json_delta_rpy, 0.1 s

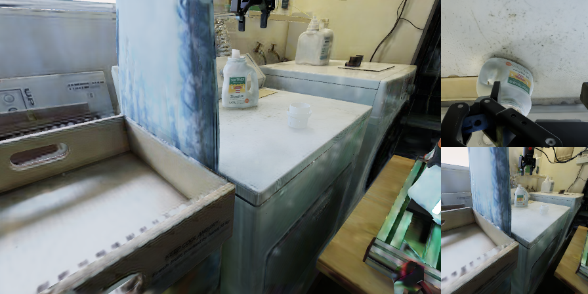R 536 85 270, 10 -9 -99, 7 99 -9, 88. Camera 60 645 258, 67 -59 -46, -67 -74 -2

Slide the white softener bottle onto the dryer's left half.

{"arm": {"position": {"x": 7.9, "y": -3.9, "z": -1.9}, "rotation": {"roll": 0.4, "pitch": 0.5, "yaw": 0.0}}}
